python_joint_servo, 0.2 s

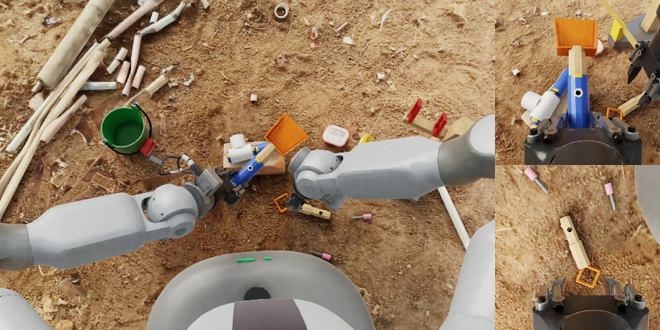R joints 22 62 -103 96 -72 35 -26, 354 -115 132, 2 2 -100, -78 63 0, 55. L joints 9 -40 69 -110 -70 24 -23, 395 32 209, 41 -45 -79, -74 -67 0, 32. Camera 148 25 1255, 26 0 -97, -2 -100 0
right.servo_j([0.382, 1.087, -1.796, 1.678, -1.265, 0.619, -0.448])
right.gripper.move(0.055)
left.servo_j([0.155, -0.693, 1.196, -1.915, -1.220, 0.420, -0.405])
left.gripper.move(0.032)

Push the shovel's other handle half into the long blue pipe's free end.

right.servo_j([0.395, 1.134, -1.878, 1.648, -1.350, 0.601, -0.355])
right.gripper.move(0.056)
left.gripper.move(0.000)
